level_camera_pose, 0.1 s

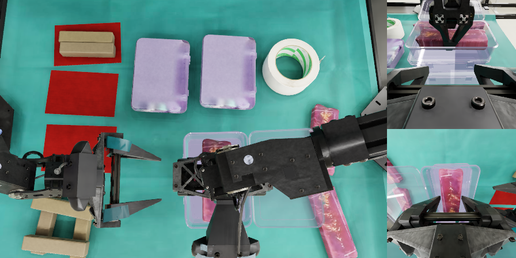R 58 579 32, 1 100 0, -100 1 0, 62. L -53 568 30, 94 34 1, 2 0 -100, 64. Camera 680, 3 98 21, 100 -3 0
R514645258501600500400501500062 L487642258594534501502500400064

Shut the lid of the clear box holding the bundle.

R514644258501600500400501500065 L487642257594534501502500400065
